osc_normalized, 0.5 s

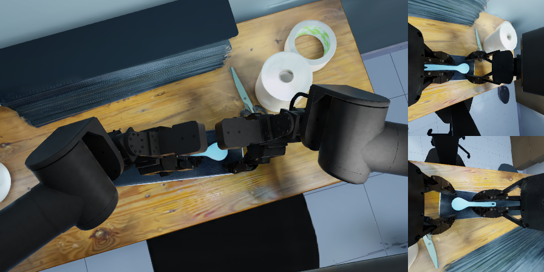R 269 -26 16, 7 48 -88, 99 -14 0, 59. L 277 45 47, -8 -50 -86, -99 15 0, 14. Camera 178 52 875, 15 -4 -99, -28 -96 0

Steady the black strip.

[0.000, 0.000, 0.000, 0.000, 0.000, 0.000, -0.14, 0.022, 0.177, 0.158, 0.000, 0.001, 0.000, 1.00]
